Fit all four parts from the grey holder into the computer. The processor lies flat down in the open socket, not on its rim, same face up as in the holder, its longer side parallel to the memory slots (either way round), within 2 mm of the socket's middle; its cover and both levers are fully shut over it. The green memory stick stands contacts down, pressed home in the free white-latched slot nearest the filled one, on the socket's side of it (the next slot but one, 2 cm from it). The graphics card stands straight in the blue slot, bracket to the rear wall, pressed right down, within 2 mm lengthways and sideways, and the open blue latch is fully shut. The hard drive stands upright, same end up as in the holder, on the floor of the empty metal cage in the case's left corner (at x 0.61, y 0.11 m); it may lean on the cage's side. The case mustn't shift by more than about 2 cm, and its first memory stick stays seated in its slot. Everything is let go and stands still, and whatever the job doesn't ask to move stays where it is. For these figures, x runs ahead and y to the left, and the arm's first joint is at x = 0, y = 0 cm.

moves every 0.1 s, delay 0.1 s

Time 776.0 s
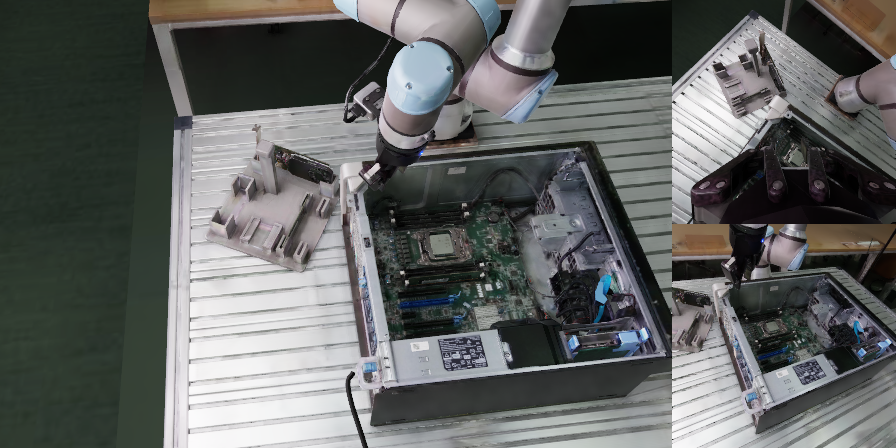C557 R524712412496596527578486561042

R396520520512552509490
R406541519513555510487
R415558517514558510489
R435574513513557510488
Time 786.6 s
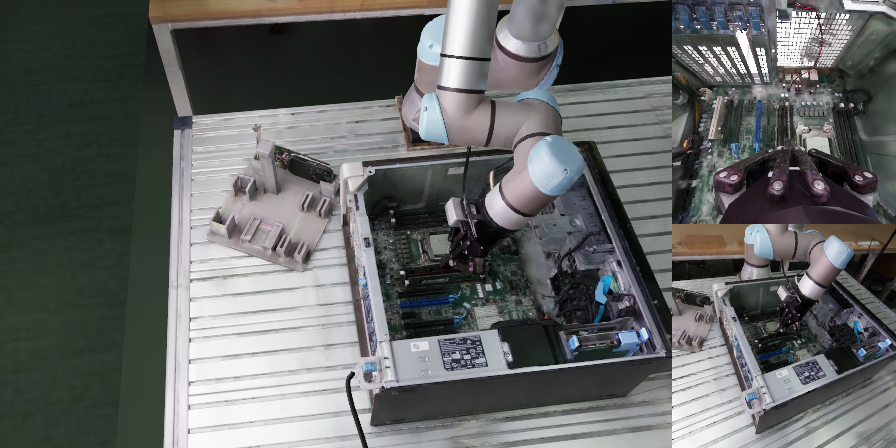C557 R553752392461592499489497599002

R500501501500500502499
R500501500
hold
R501501499500500502499
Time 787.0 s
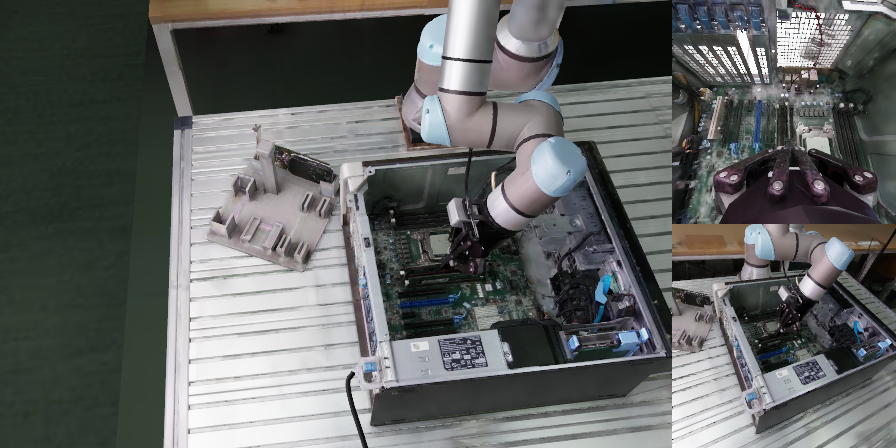C557 R553753392459591499489497599002

hold
hold
R501501500499500502499
hold
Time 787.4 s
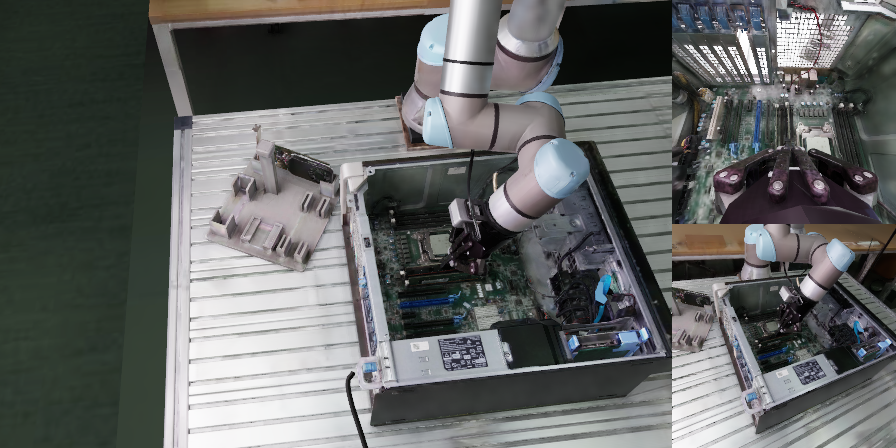C557 R553753392458591499489496599002

hold
hold
hold
hold
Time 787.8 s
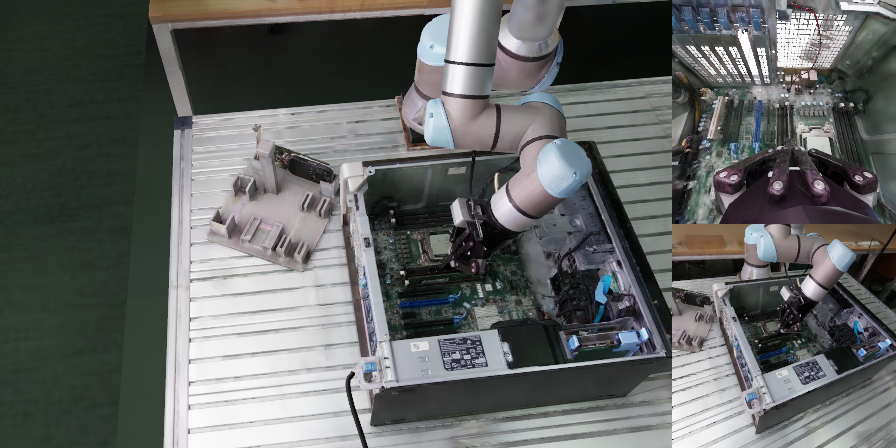C557 R554753392457590498489497599002

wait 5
R500501500501501502499
hold
R500502500500501503499
R500502500500500503499
